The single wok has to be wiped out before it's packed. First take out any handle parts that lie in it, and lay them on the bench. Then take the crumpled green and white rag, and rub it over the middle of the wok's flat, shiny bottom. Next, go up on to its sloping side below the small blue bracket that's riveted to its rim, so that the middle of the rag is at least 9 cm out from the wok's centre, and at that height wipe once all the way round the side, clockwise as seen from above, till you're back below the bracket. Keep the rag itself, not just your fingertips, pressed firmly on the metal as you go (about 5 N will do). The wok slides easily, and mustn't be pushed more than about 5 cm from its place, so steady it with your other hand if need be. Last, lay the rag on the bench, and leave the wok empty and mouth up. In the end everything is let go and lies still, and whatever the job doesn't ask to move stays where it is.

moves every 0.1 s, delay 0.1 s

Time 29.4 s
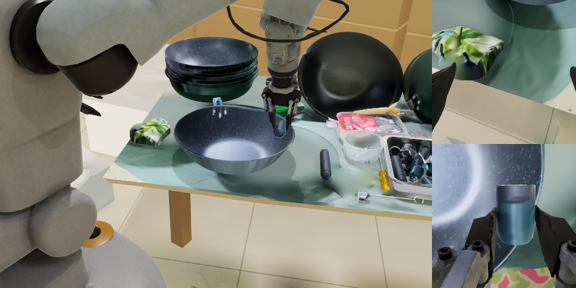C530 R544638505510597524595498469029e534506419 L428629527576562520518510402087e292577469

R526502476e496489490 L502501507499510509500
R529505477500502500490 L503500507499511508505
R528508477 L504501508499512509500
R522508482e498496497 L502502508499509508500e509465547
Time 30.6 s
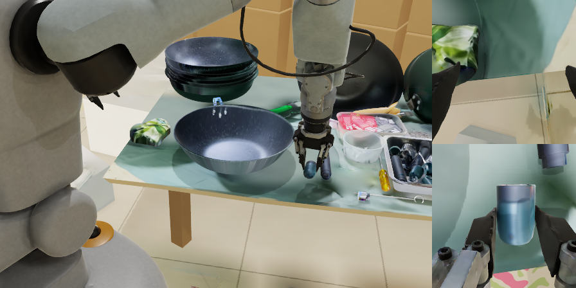C530 R561659489510597524594499467029e537512422 L431629533552584485470502405082e312533524

R500514501 L507502514505516510504
R500510501 L508503514507516508500
R501507501 L508504514507516508504
R501504501 L508503512507516508500
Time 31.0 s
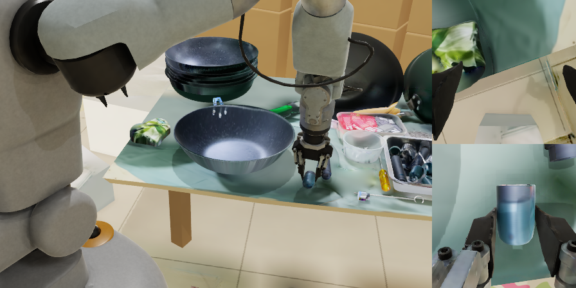C530 R561665489509597524594499466029e538516424 L433630537536591481448503415078e331519534

R500501502500500499508 L509503513508516508505
L508503512507516508500
R499500501501500500515 L508503512507516507504
R499501500501500500514e497497505 L509502514507516507500
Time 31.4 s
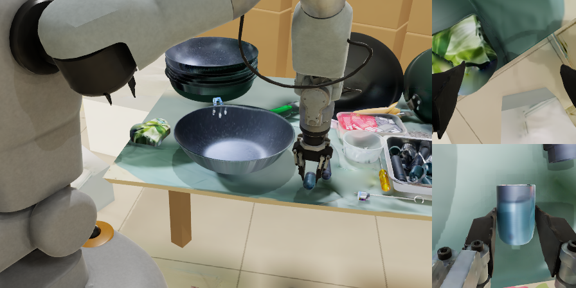C530 R561666489510597524594498466031e538517425 L435631542521597484428504430074e349511539

R499501500500500500511e497496507 L509502512507516508504
L510503513508516508500
R500487500 L509503511507517505505
R501475500 L508503511506517503500
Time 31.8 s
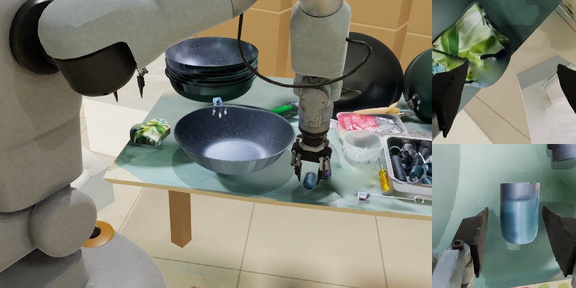C530 R561665489510597524594498467043e537515425 L438632547507599491413502450070e364507541

R499466501504505504500 L507504510506517502505
R496465499508509509500 L508504509506518501500
R499478498505506506500 L505502505503511500500
R494481498505507506500 L505502505503510500506
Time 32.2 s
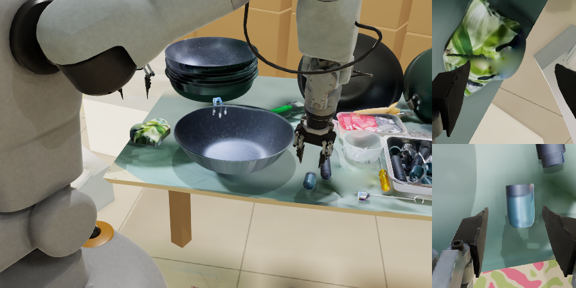C530 R560653490506595529591507460043e537509415 L441634552504600498404503473067e372506541

R486475499508509510500 L507504508505516500500
R482476499510511511500 L508505508506519501505
R479483499510511511500 L507504509506518501500
R476489498509510510500 L507504508505516501505
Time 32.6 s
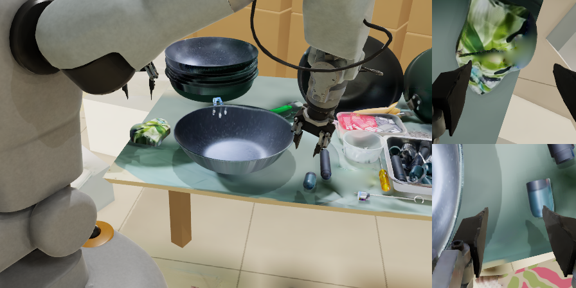C530 R554644490498591540583524450043e537507403 L443635556504600505400504497064e376505540

R480491498508509509500 L505504507504513501500
R483493498506507507500e499500483 L504503505503511500500
R491497499503504504500e499498494 L502502503502506500500
R492497499502503503500 L502502502502505500506
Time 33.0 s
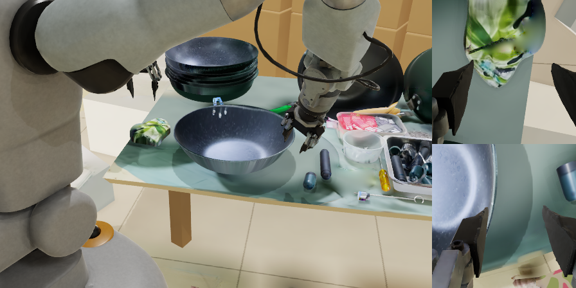C530 R546641490493586550574538444043e538509393 L445636559505599510401503515062e379505540

R492497499503504504500 L502502502502506500500
R492497499503504504500 L501502500501506501500
R493498499503503503500 L501502500501506501500
R494497500503503503500 L502502502501505500500
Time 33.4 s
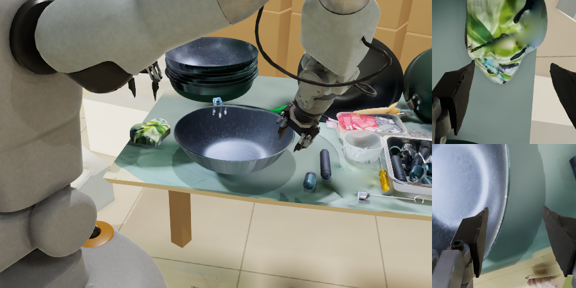C530 R542639491491584554569544443043e537510389 L446636560505599512403503523060e379505540

R493498499503503503500 L502502502501505500500
R494497499503503503500e501508486 L502502502502505500500
R496499499501502502500e501506490 L501502501
L499501499
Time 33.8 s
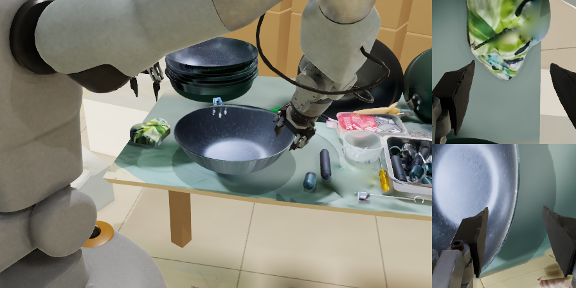C530 R540638491490581557565549442043e538512385 L447637562507599514404502529060e380505540

hold
R500502499
R500502499
hold
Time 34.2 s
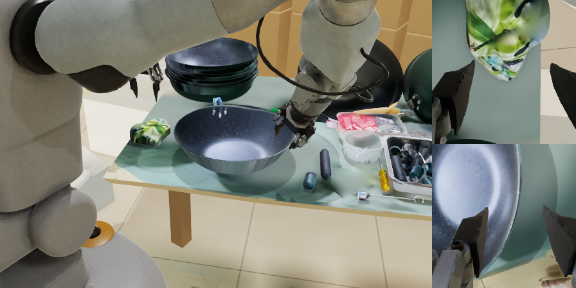C530 R540638491490581557565549442043e538512384 L447637562507599514404502530060e380505540

hold
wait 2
L502515502
L504530504500501500500
L502530503
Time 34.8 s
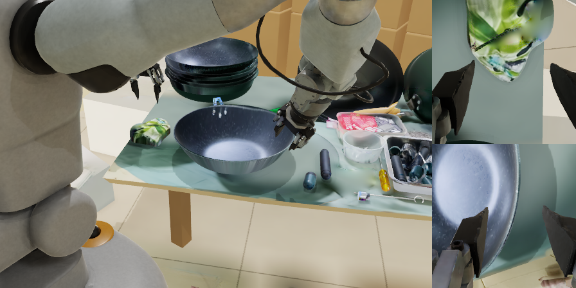C530 R540638491490581557565549442043e538512384 L448641562507599514405502530060e382507541

L502526504
L503524504
L501524502
L500513502
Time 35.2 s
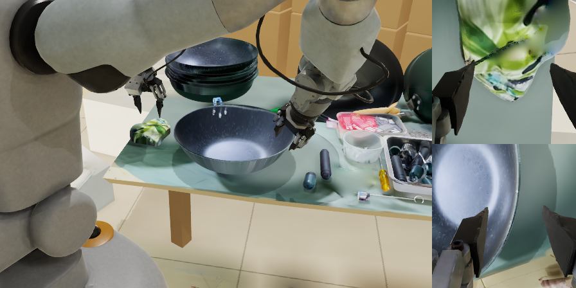C530 R540638491490581557565549442043e538512384 L448652563507599514405502531060e386514543

L500510502
L501511502
L500512500
L500509501
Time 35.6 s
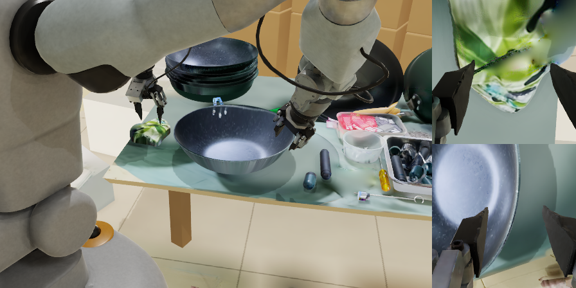C530 R540638491490581557565549442043e538512384 L448657563507599514405502531060e388517544

L501506502
L500506501
L500507501
L500508501
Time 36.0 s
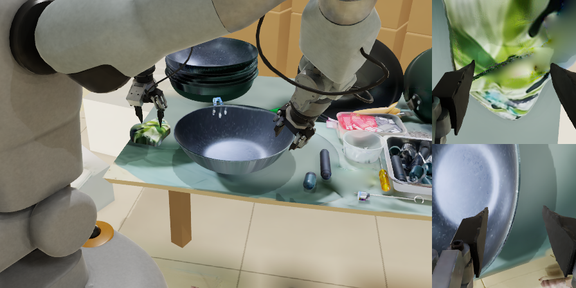C530 R540638491490581557565549442043e538512384 L449659563507599514405502531060e389519545

L500507501
L500505501
L499503500
hold
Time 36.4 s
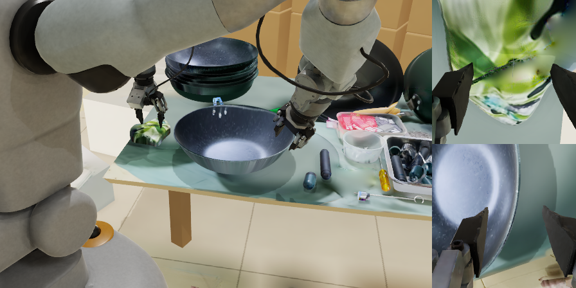C530 R540638491490581557565549442043e538512384 L449661563507599514405502531060e390520545

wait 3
L499501500499501501490
hold
L499501499500500500490
L499502499500500500491
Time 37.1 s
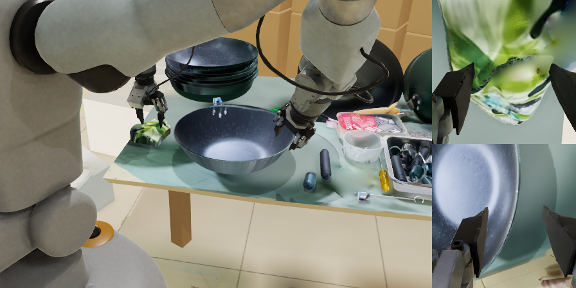C530 R540638491490581557565549442043e538512384 L449661564507599514405502531058e390520545

L499502499500500500491
L499502499500500500491
L498501499
L498500499
L499499499
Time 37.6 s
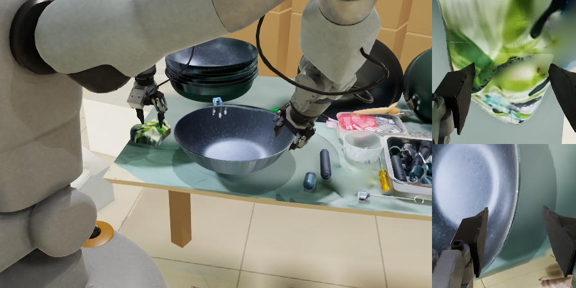C530 R540638491490581557565549442043e538512384 L449661564507599514405502531057e390520545

L498498498499499501467
L498497498499499501460
L498497499499500500460
L497500498499500500460
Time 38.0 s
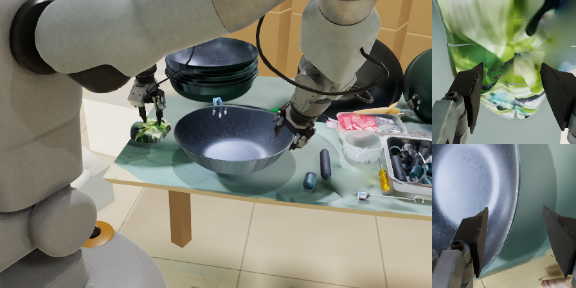C530 R540638491490581557565549442043e538512384 L450659564507599514405502531039e390519544

L496503497499500501468
L495504496499500501473
L495504496499500501473
L496503496499500501473
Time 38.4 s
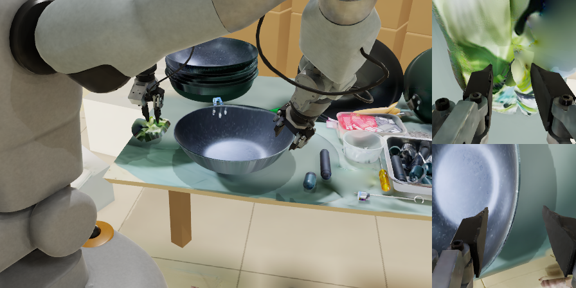C530 R540638491490581557565549442043e538512384 L450659564507599515405503531028e390519544

L495503496
L495504496
L496504496
L496503497
L495503497
L495504496
L496504496
L496503497
R500508505 L496491496
R500515510 L496478496
R499516510 L501468497
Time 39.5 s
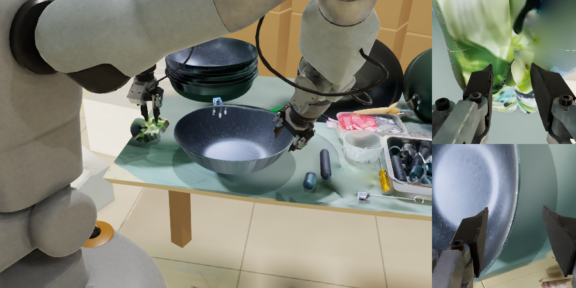C530 R540640492490581557565549442043e538513386 L449657563506599514405502531028e389517544

R500514510e506512510 L507463498
R500510508e505512505 L507469497
R501508506 L510471496500502500490
R501509506 L513470493500503500490
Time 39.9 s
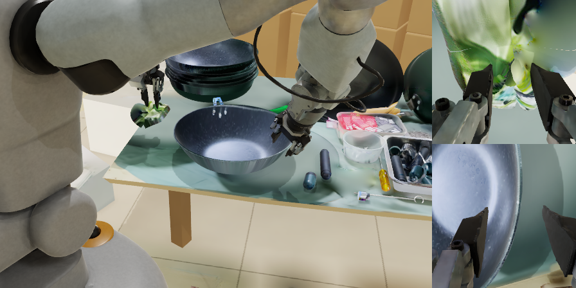C530 R539646495490581557565549442043e541516391 L450644562506599513405501531028e386510541

R500509506 L518468492500504499490
R499508506500500500495 L521472489500506499490
R500507507500500500495e503510503 L525476488500509500490
R500507507e504512501 L527478487500509500490
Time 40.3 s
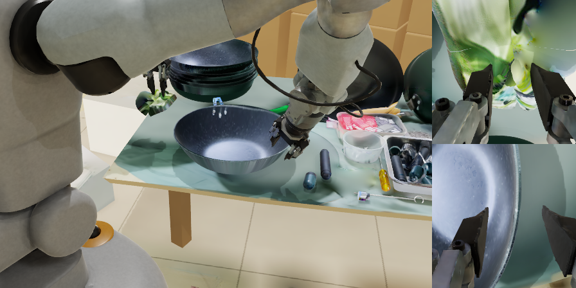C530 R539649498490582557565549442041e542518395 L457633558507599513408502538028e388505539

R500507506 L530484488501507499490
R500508505 L532490486501506499490
R500508506 L532493484500506500490
R500504504500500500484 L532497485500506500490e519512501
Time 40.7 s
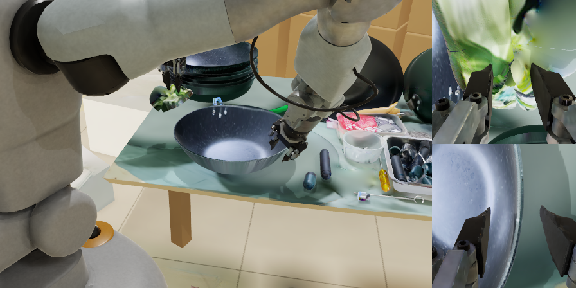C530 R538652500490582557565549442039e543522397 L469628553509599512412502548028e395503536

R500501502500500500484e501506496 L533498486500505500490e519516503
R501499501501500500488e501506493 L534500483499505500490
L522498490500503499490
R501500500500500500485 L521500491500503499490
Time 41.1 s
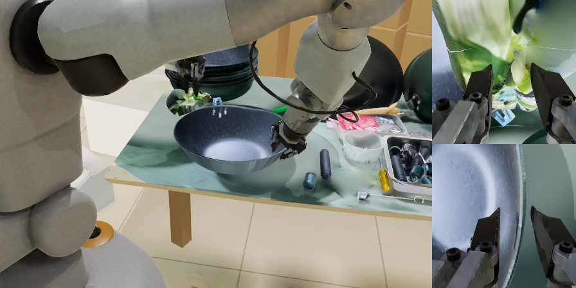C530 R538653501490581557565549442024e543523397 L482628546509599512416501554028e404508535

R501500500500500500486 L527503489500504500490e515520503
R500500500500500500490 L533504483500505500490e520525503
R500500500500500500487 L531508484499504500490
R500500500500500500489e501505494 L530512485499505500490
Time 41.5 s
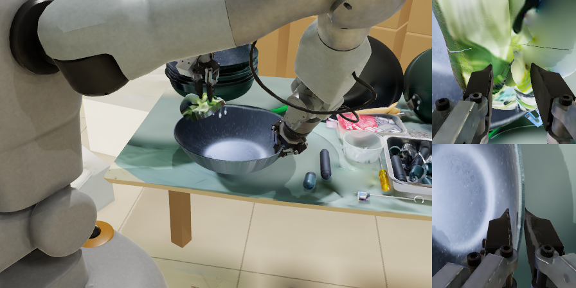C530 R539653501490581557565549442008e543524396 L492630541510599511419501559028e411515535

R499499501500500500494e501505494 L529515486499504500490e522530498
R499499501500500500495 L528518487499504501490e520536499
R499499501500500500495 L527520486498504501490
L526518487498504500490
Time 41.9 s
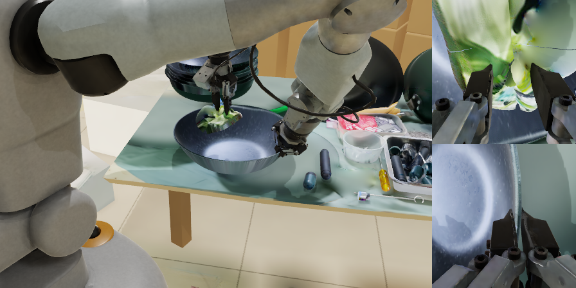C530 R539653500490582557565549441005e543525395 L503637535509599509424501565028e421526533

L518522493
L511525497e505542503
R499500500 L506524497e501542504
R499501500 L505519497
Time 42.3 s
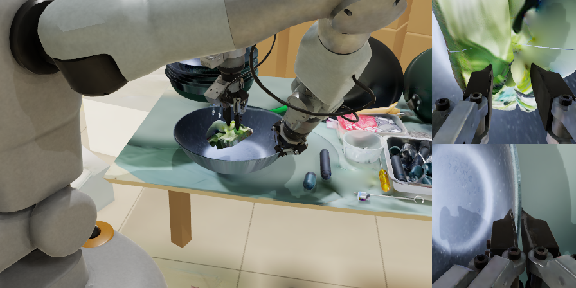C530 R539653501490582557565549441005e543525395 L510647532509599508426501568028e426538532

L502514502
R500502500e501506495 L501511502
Re501506495 L500510500e499517500
L501507500e498516501
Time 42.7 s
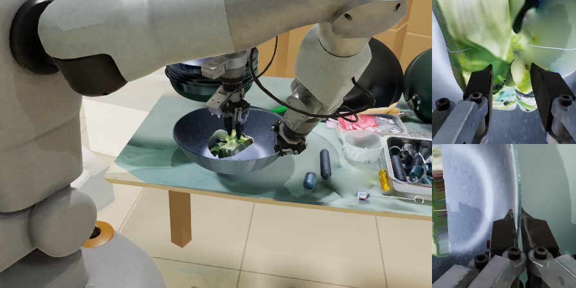C530 R538653501490581557565549442005e544526395 L510653531509599508426502567028e426546532

L500506500
L500505503
L500506503
L500507502
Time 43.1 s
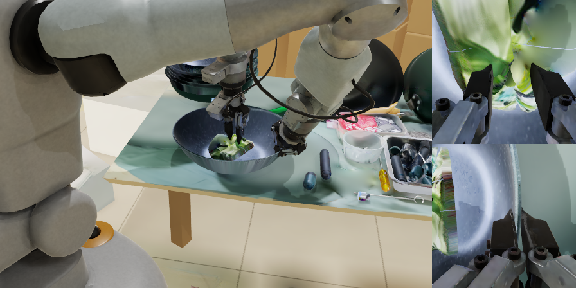C530 R538653501490581557565549442005e544526394 L511656531509599508426502567028e426550532

L500505501
hold
Le499506500
Le499506500
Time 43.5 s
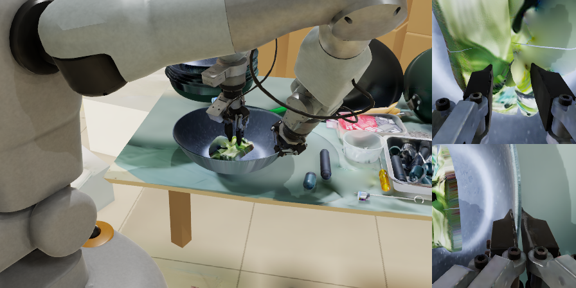C530 R538654501490581557565549442005e544526394 L511657531509599508426502567028e426551532

hold
hold
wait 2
L491500508
L484500514
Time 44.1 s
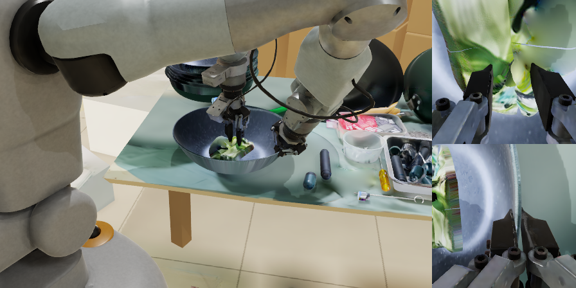C530 R538654501490581557565549442005e544526394 L510657531510599507426502567028e426552532

L487500518
L495500516
L505501512
L510501511
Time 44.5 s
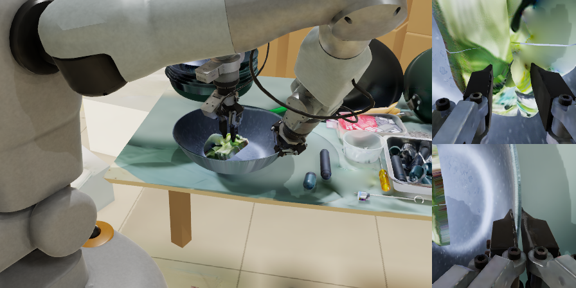C530 R538654501490581557565549442005e544526394 L507657537509599507426503567028e423552535

L512501500
L511501492
L505502481
L501502473
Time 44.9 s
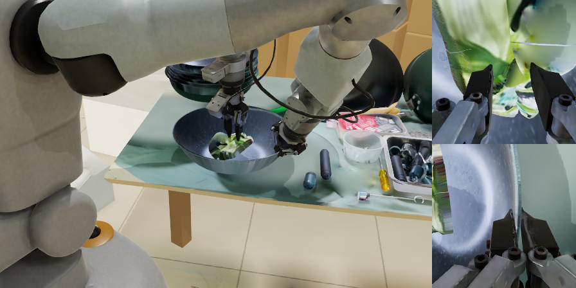C530 R538654501490581557565549442005e544526394 L511657538509599508425501566028e425552532

L499502468
L498501468
L502500473
L507499478
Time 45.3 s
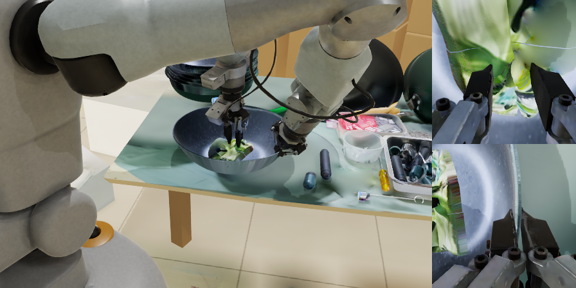C530 R538654501490581557565549442005e544526394 L510658528509599509425501566028e426554532

L513501489e496559490
L516502496e495554490
L510504502497499500490
L503502509
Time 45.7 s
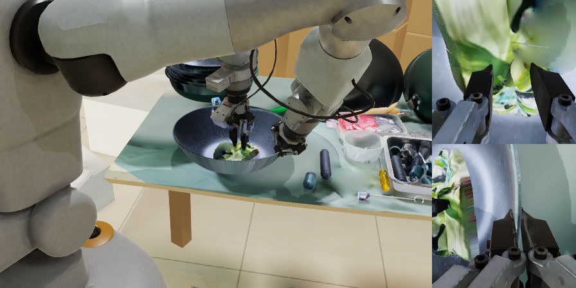C530 R538654501490581557565549442005e544526394 L514658526510599508426502568028e424569529

L493502515
L484501519
L482500526503498502490e493477512
L485501528506499503490e499470510
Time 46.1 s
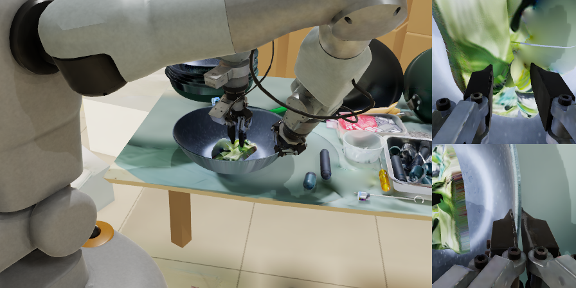C530 R538654501490581557565549442005e544526394 L512658530510599507426503567028e423569530

L488499529509500504490
L490498526508500503490
L490497525508500503490e503480502
L490497524507500503490e504477501
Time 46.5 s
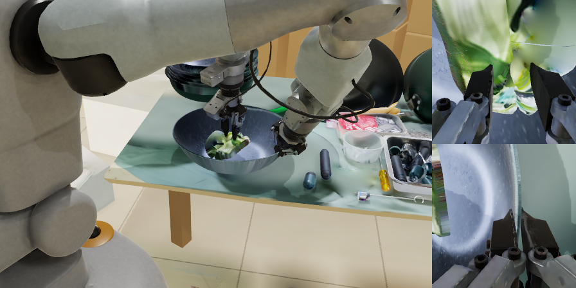C530 R538654501490581557565549442005e544526394 L507657540506599516426493567028e423561533

L491495524508500503490
L494494520507500502490
L494492519508500502482
L494488521508500503482e505483498
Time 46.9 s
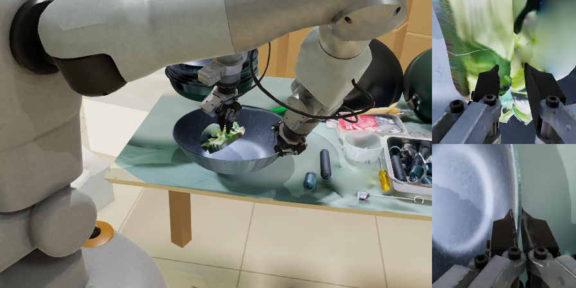C530 R538654501490581557565549442005e544526394 L504656548502597525427485566019e424555533

L494487520508500503482e506481498
L495485521509499502490
L494486518508499502490
L494485520509499503490
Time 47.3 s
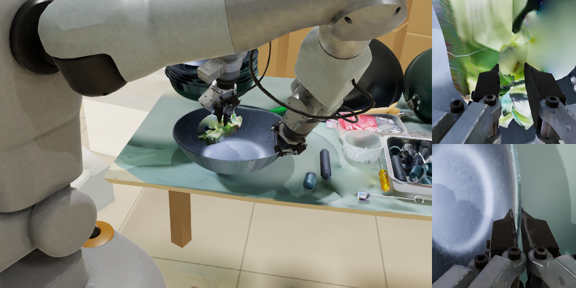C530 R538654501490581557565549442005e544526394 L502651553499594533428477565019e426550532

L495485520509499503490
L496486517509499503490
L496490514507499502490
L498496507
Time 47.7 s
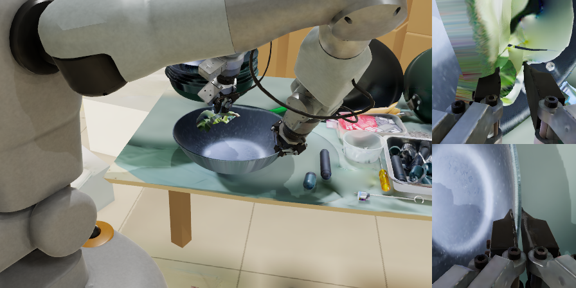C530 R538654501490581557565549442005e544526394 L501646557495590543429467562016e427549532

L500500500500500500487
L500500500500500500489
L500500501500500500489
L501499501500500500489
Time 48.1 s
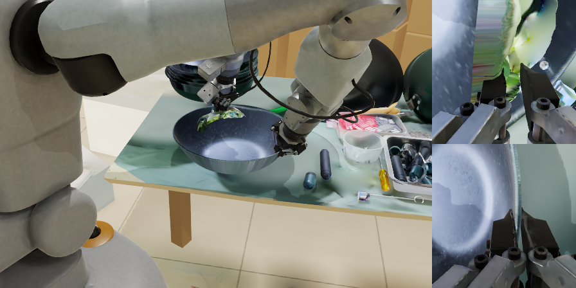C530 R538654501490581557565549442005e544526394 L500646558495590544429466561012e426549532

hold
L501498501
L501498501
L501498501
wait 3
L500501500
L499503501
L499505503
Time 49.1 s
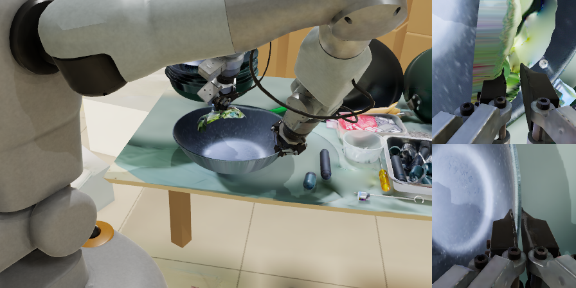C530 R538654501490581557565549442005e544526394 L500646558495590544429466561012e426550532

L499507503
L499505503
L499503502
L499502502
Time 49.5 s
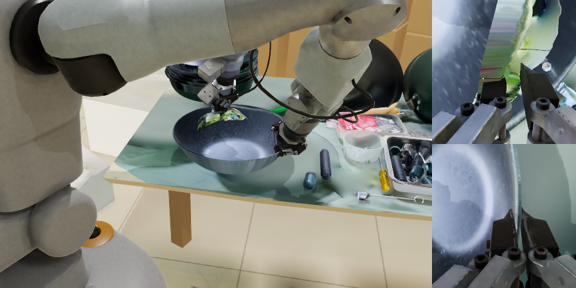C530 R538654501490581557565549442005e544526394 L501648559495590543429467562012e426550532

L499501502
L499501502
L499502502
L499502501
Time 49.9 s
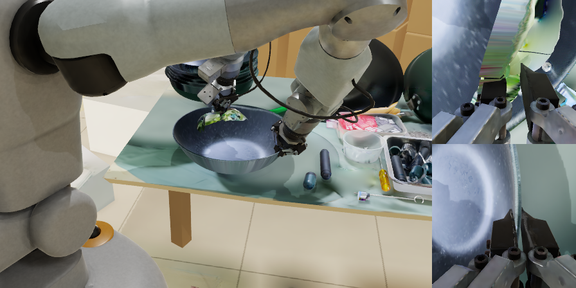C530 R538654501490581557565549442005e544526394 L500648559495590543429467562012e426551532

hold
hold
L499501501
L499502501
L500502501
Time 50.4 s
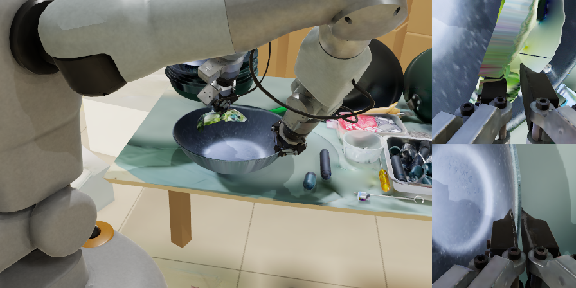C530 R538654501490581557565549442005e544526394 L500648559495590543429466562012e426551532

L500500500
L500500500
hold
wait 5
L510500503502501496490
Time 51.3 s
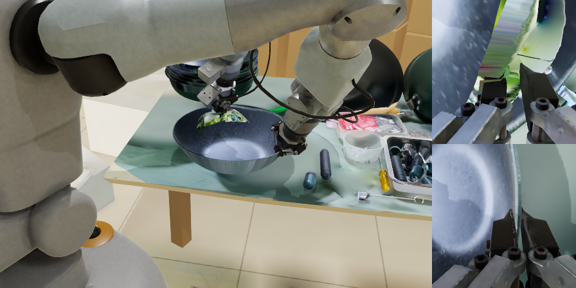C530 R538654501490581557565549442005e544526394 L500649559495590543429466561012e426552532

L519500507504501493490
L523500507504501492490
L524500505503501491490
L524499502502502491490
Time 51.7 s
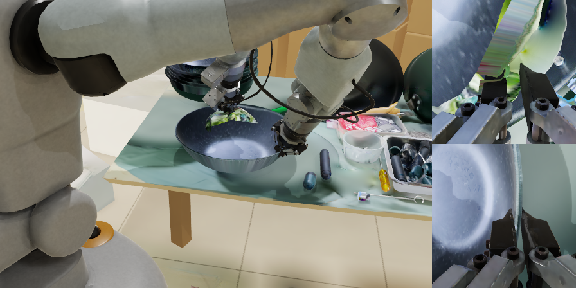C530 R539653501490581557565549441006e544526394 L508649561504588548427470561011e426554532

L524499501502502491490
L525499499501502490490
L525500496500502490490
L524500494498502490490
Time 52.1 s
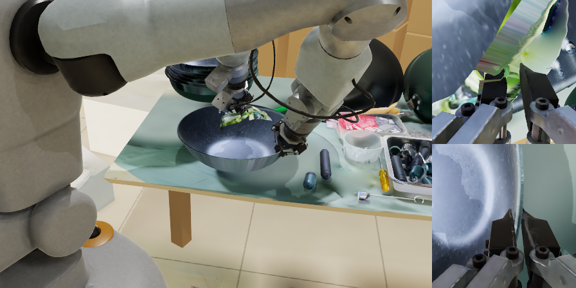C530 R539653501490581557565549441007e544526394 L517649562517585550425478563011e426556531

L524500492497503490490
L523500491497503490490
L523500489497502490490
L521500487495502491490
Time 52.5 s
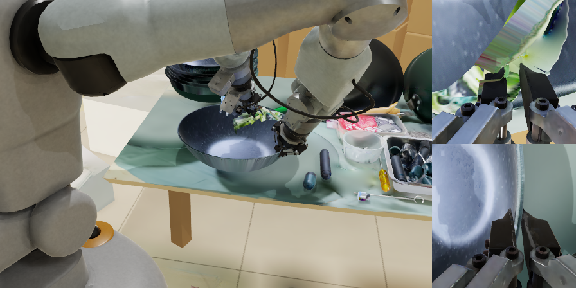C530 R539653501490581557565549441007e544526394 L526650559531583547425491566011e425557532

L521499484493503491490
L521498482493503492490
L520499481492503492490
L518499478491503492490
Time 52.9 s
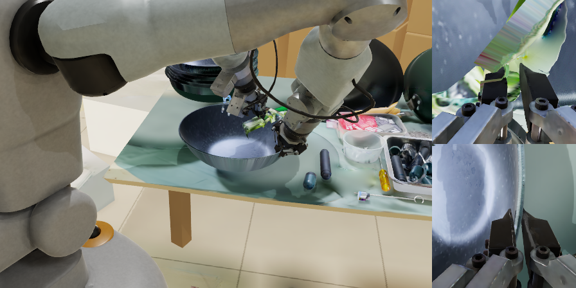C530 R539653501490581557565549441007e544526394 L534651554541582539427505568011e424559533

L515500479491503493490e498497502
L514500475490503494490e500496501
L512500474491503495490
L510501472490503496491
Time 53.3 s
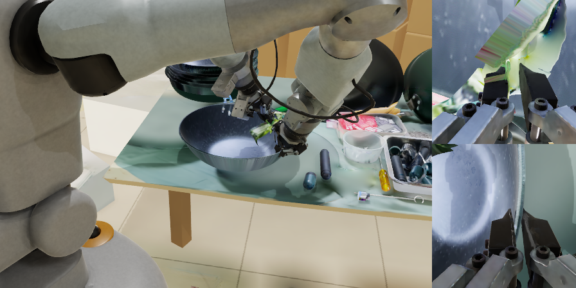C530 R539653501490581557565549441007e544526394 L538652548549583527430519569010e422559534

L508502470489504497491
L506502469488504498491
L503502470488503498491
L502503471489503499491e500497501
